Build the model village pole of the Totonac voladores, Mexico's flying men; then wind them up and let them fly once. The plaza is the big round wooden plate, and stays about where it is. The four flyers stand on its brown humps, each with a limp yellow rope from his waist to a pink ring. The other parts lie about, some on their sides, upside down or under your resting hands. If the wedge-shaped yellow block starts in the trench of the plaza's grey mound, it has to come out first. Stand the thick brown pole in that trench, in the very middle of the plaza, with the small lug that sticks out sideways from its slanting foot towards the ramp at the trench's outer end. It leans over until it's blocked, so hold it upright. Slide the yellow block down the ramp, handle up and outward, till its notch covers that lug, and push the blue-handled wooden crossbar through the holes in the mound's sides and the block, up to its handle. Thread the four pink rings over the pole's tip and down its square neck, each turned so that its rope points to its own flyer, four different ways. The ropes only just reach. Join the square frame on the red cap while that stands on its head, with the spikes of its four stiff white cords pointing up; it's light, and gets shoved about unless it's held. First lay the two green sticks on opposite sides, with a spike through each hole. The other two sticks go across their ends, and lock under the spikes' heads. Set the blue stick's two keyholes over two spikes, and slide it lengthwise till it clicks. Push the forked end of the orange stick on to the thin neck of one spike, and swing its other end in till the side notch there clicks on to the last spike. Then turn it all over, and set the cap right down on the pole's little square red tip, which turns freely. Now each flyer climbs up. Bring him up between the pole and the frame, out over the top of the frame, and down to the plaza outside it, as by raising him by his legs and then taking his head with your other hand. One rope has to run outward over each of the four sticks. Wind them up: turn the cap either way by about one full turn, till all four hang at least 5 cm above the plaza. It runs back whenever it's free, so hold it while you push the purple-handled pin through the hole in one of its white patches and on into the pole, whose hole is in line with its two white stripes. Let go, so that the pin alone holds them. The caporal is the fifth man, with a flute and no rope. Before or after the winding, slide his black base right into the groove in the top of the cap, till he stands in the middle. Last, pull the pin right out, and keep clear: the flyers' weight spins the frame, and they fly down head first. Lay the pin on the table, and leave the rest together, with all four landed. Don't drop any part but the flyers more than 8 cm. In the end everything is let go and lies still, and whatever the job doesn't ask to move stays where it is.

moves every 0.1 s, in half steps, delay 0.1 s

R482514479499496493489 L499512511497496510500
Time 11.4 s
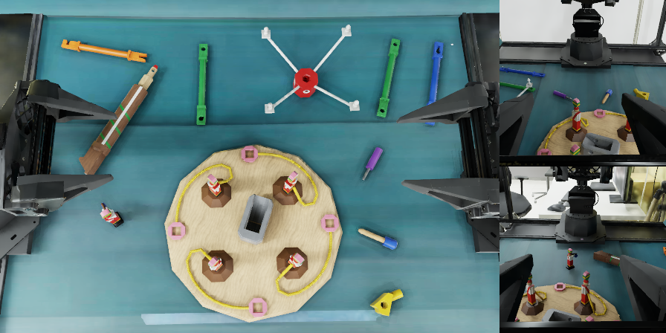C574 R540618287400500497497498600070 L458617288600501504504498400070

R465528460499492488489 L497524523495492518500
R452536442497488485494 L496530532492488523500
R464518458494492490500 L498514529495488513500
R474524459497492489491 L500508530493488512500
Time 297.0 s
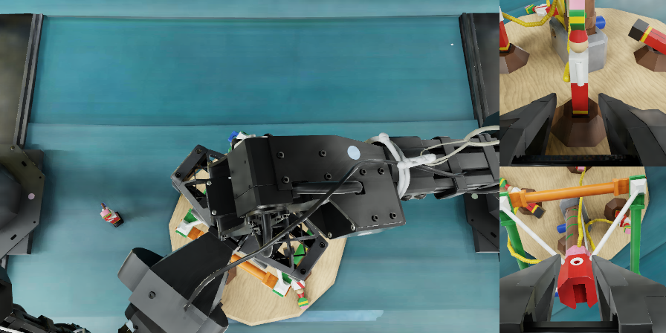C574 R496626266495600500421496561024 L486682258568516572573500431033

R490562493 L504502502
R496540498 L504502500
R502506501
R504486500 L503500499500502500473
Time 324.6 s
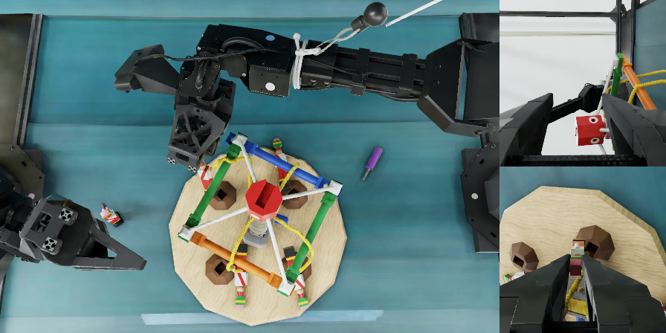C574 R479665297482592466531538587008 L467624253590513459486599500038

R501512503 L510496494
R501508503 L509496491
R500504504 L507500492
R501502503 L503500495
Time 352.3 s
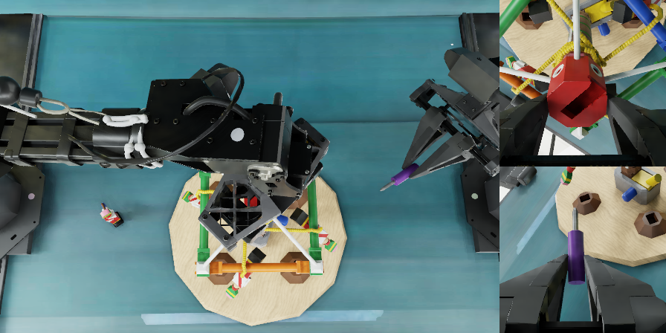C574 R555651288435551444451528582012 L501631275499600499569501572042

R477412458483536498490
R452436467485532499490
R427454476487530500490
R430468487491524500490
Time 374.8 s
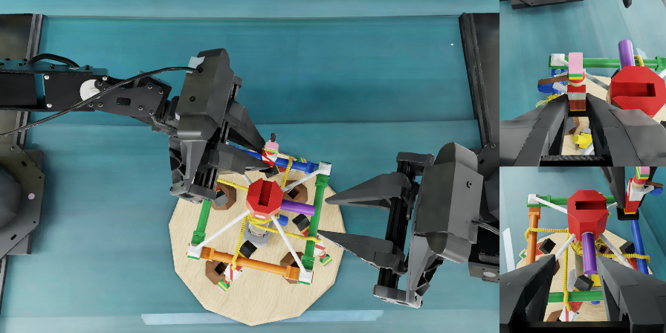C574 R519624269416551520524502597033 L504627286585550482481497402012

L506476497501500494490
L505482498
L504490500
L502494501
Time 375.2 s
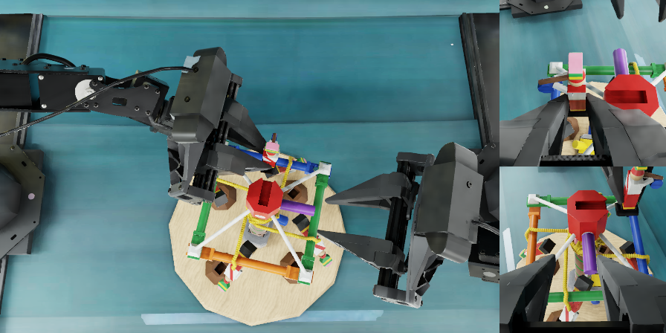C574 R519624269416551520524502597033 L505625286586548482481498402012

hold
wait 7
L505500496501502503490
L511500492502504505490
L512504491501506507490
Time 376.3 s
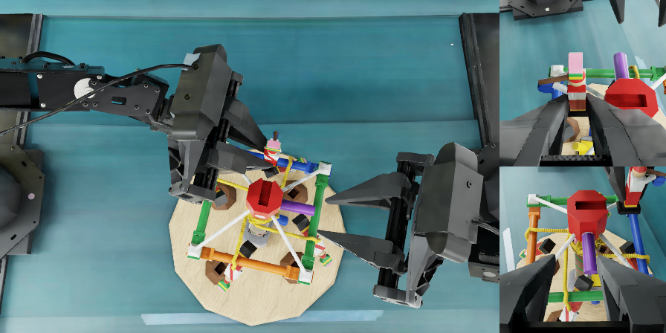C574 R519624269416551520524502597033 L505623286586548482481498402012

L509512491502506505490
L505514496
L497510496
L493504496
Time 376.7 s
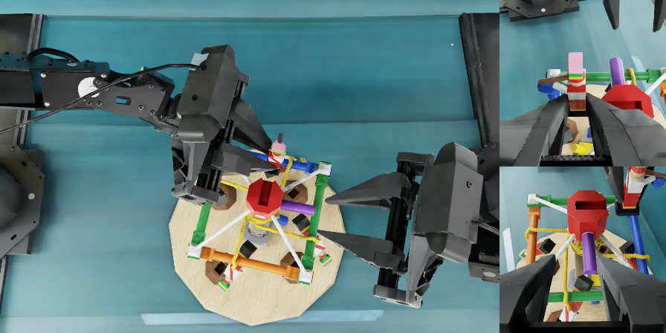C574 R519624269416551520524502597033 L506623285585549481479498402012

L493504496
L495504497
L497504496
L497504496
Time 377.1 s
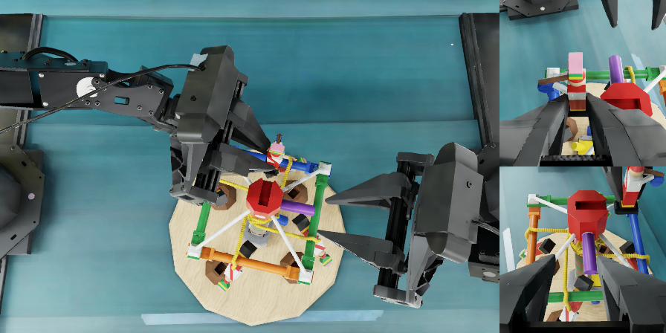C574 R519624269416551520524502597033 L506623284584550480478498402012

L497506496
L497506496
L496506498
L498504499
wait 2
L498504499
L498504499
hold
L501510507
L501518510499498502490
L502520517498496504490
L504518518
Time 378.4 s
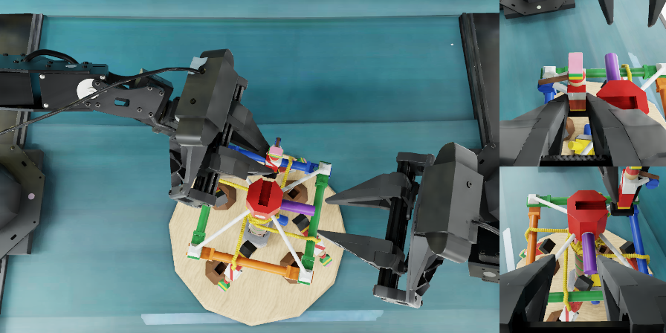C574 R519624269416551520524502597033 L505624284584550479478497403012

L505516516
L503516515
L500502504502498501490
L497492496504500497490
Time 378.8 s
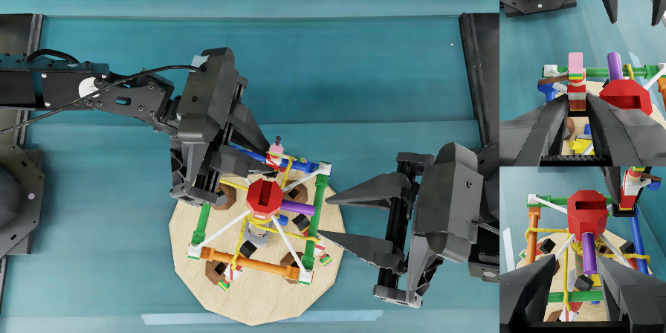C574 R519624269416551520524502597033 L505624284584550480478497402012

L497494496
L499494497
hold
hold
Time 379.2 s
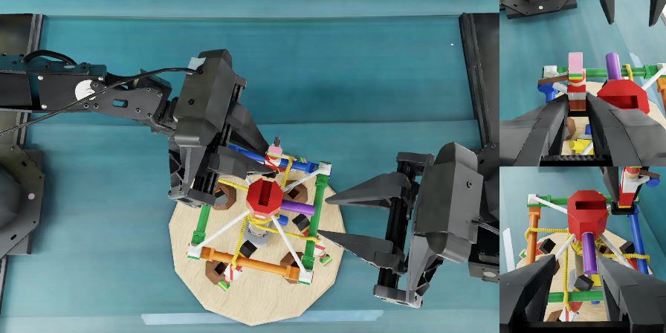C574 R519624269416551520524502597033 L505624284584550480478498402012

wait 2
L500500496
L499498490498500499490
L498498487
L499500486
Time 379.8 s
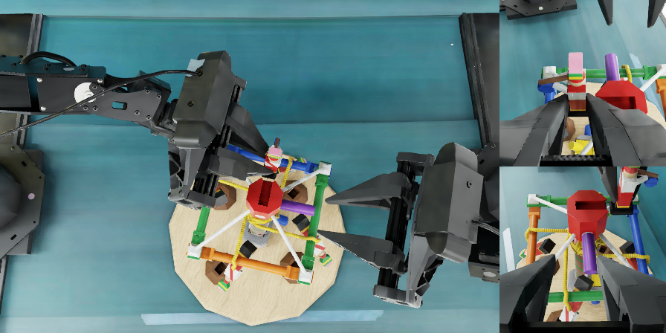C574 R519624269416551520524502597033 L505623283585550480478498402012

L499502486
L497502485
L497500485
L497500485
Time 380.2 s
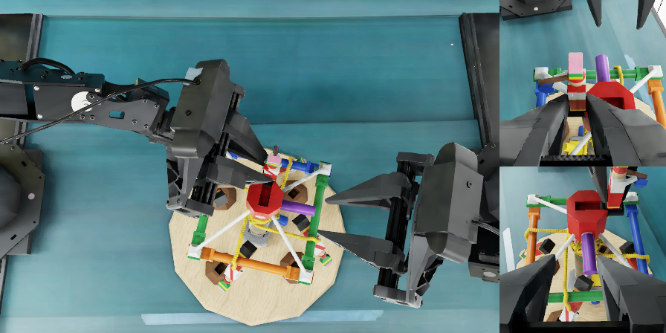C574 R519624269416551520524502597033 L505623281585549480478497402012

L496500486
L496500486
L497500485
L497500485
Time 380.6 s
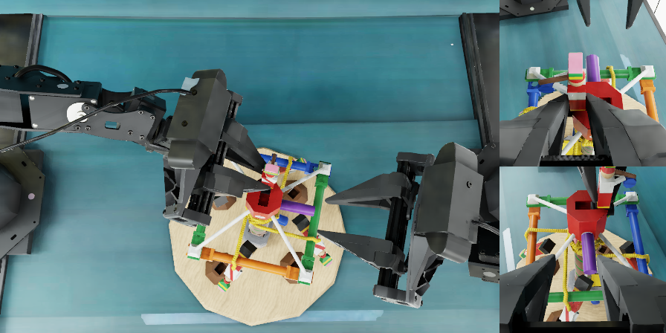C574 R519624269416551520524502597033 L504623278585549480479497402012

L495502484
L497502485
L498502487
L496502486
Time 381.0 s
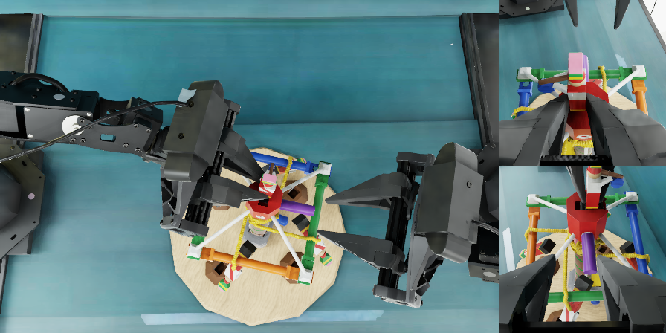C574 R519624269416551520524502597033 L503623276585549480478497402012

L496500486
L496500486
L499500490
L500502496
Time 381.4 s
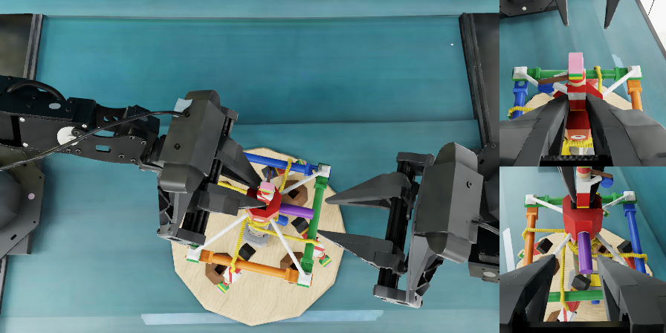C574 R519624269416551520524502597033 L503623274585549480479497402012

hold
hold
hold
hold
hold
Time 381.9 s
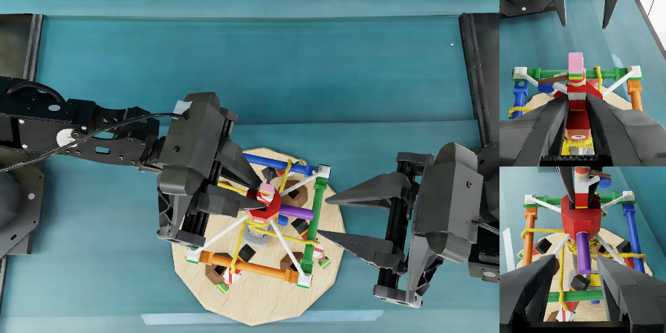C574 R519624269416551520524502597033 L503623273585549480479498402012

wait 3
L500500500499500502514
L499500497499500502509
L500500500500500500506
hold
hold
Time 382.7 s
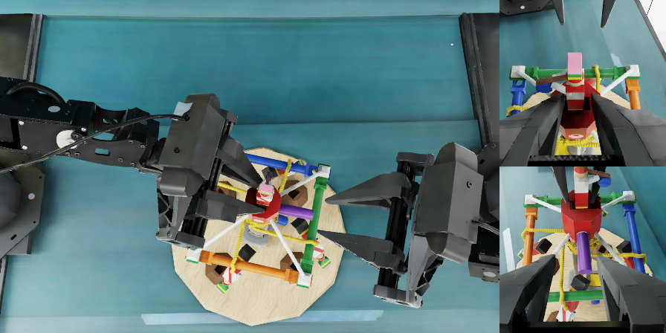C574 R519624269416551520524502597033 L503623273584550480479497402021

hold
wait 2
R501510503500498496500 L476484507
R503518506499496493500 L449472514
R505520507498496492500 L446468516
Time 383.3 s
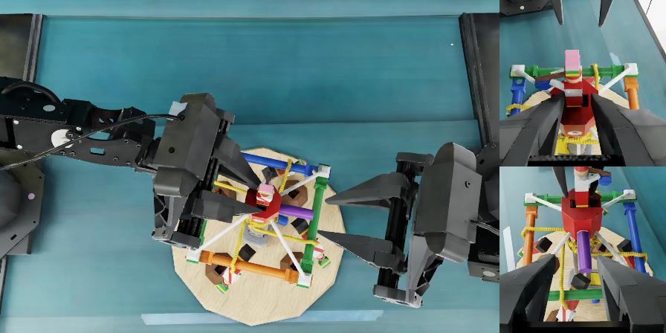C574 R519625269417552519523502597033 L500622273584550479478498403021

R509522509498496492500 L438478521
R510520507498494492500 L431486522
R509522509498496492500 L430488519
R505514507497498494500 L453496515
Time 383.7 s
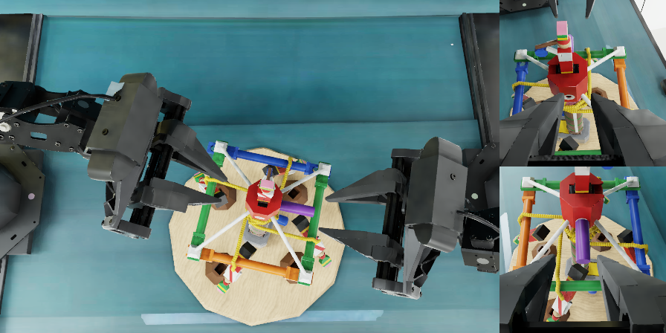C574 R520629270419556516521502598033 L489617275585549479477498403021

R504508502 L462500516
L466504513
L466502516
L470504513
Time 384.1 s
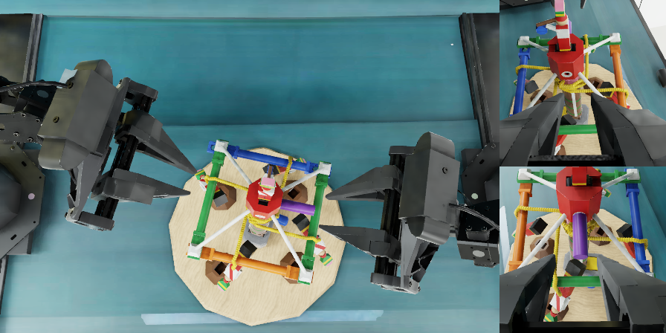C574 R520630271420558516521502598033 L481615276585548479477498403021

L477504513
L484506509
L485506510
L485508510
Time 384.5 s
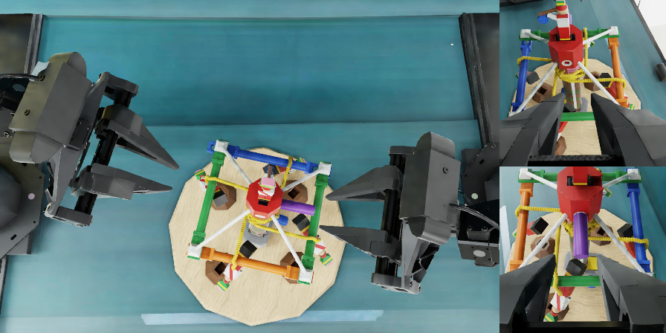C574 R520630271420558515521503598033 L477614277585548479477498403021

L485508510
L488508509
L494510511
L500510509
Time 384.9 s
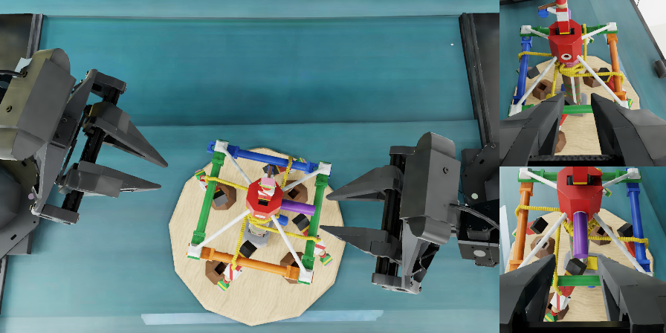C574 R520630271420558515520503598033 L474613278585548479477498403021

L502510508
L503510506
L503512506
L503512506
L502508505
L503508504
L501506503
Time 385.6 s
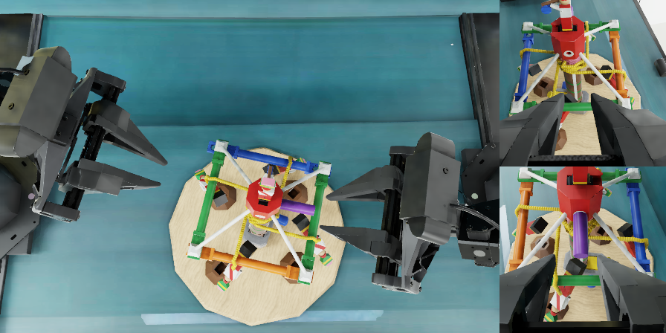C574 R520630271420558515520502598033 L474614278585549480478498402021

hold
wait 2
R488506505
R481512510499498502500
R477520513497500501500
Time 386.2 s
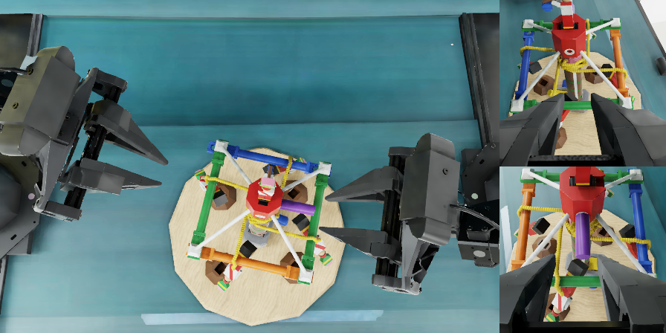C574 R520631271420558514519503598033 L474614279585550480478498402021

R482518513
R485516508
R485516506
R485516508
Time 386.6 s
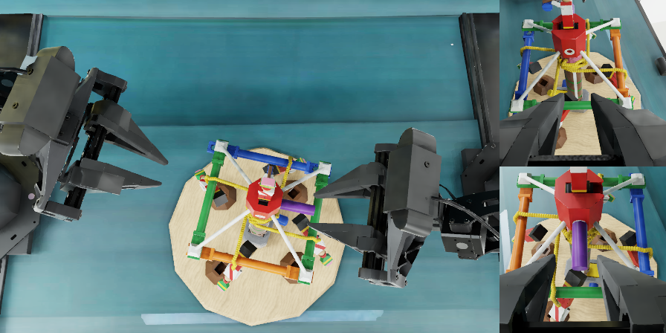C574 R517633272419558513519504598033 L474614279585550480478497402021

R486512509
R487510507
R485510506
R488506505
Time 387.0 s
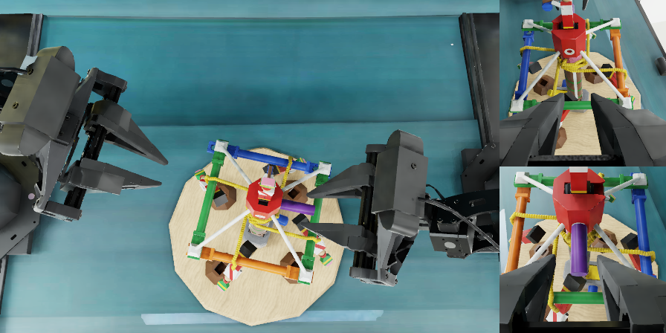C574 R515635272420558513518503598033 L474614279585550480478497402021

R491504504
R494502503
R494500503
R494500503
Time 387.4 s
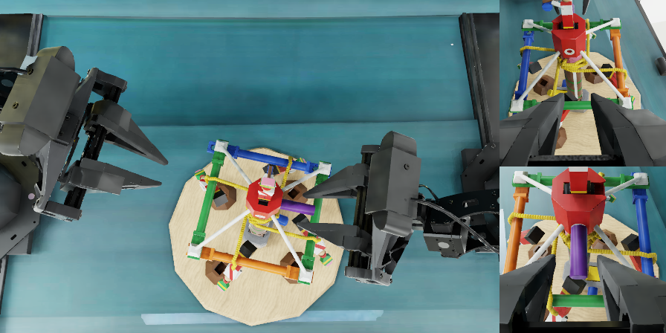C574 R514635273420558513518503598033 L474614279585550480478497402021

R494498503
R496496503
R497496501
R497496501499500502495
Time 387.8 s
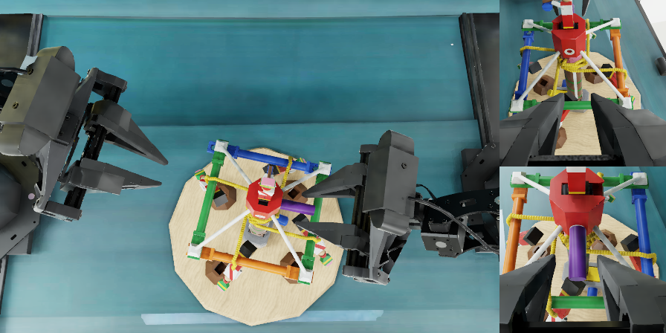C574 R514636273420558514519504598033 L474614279585550480478497402021

R499498502500500500495
R500500500500500500492
R500500500500500500492
R500500500500500500492
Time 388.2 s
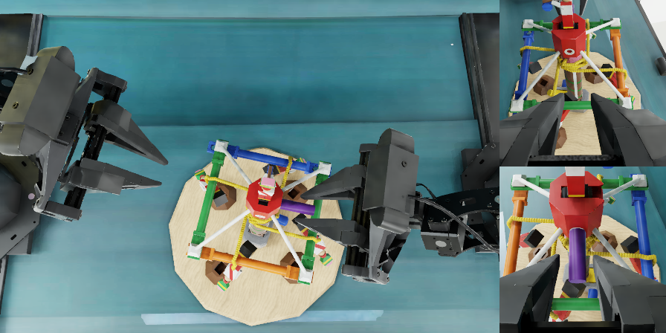C574 R513635273420558514519504598025 L474614279585550480478497402021

R500500500500500500492
R500500500500500500492
R500500500500500500492
R500500500500500500494
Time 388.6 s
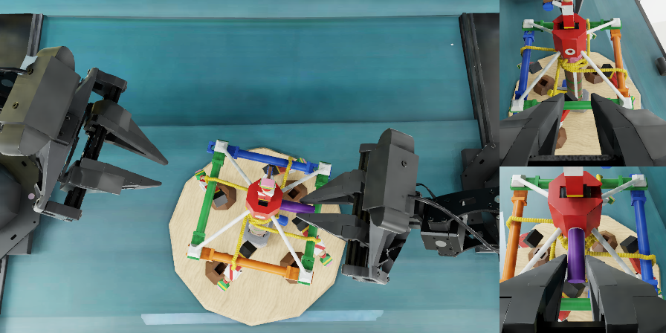C574 R513635273420558514519504598014 L474614279585550480478497402021

R500500500500500500494
R500500500500500500495
R500500500500500500495
R500500500500500500506
